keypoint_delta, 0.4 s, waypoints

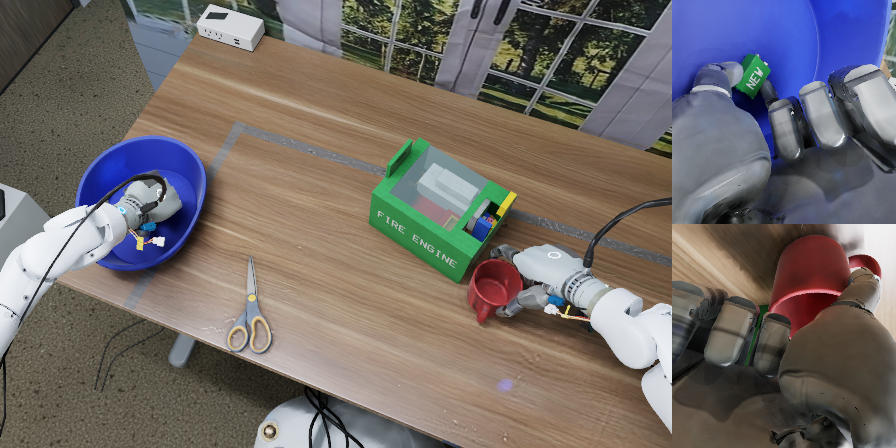R 302 969 370, -17 99 0, 0 1 -100, 86, tips -69 -114 234, -68 -219 233, -23 -142 136, -2 -144 133, 17 -151 126. L -365 1014 537, -54 79 28, 43 -3 90, 21, tips -75 149 217, -78 181 220, -45 148 126, -24 150 123, -4 157 116. Camera 1034, 0 89 46, 100 0 0

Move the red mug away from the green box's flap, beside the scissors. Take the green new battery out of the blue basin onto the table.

R474461472498498460496499546 L511454480496499489512499526t500500500i500500500
